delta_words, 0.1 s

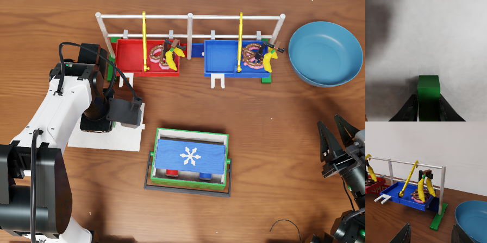R 287 664 228, -36 4 93, 93 0 36, 34. L -196 827 292, 0 100 2, -7 2 -100, 16. Camera 901, -1 94 33, 100 1 0

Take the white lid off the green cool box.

R right 0 close 1 L left 7 down 17 near 6 tipnear 2 cw 2 tipleft 1 close 7
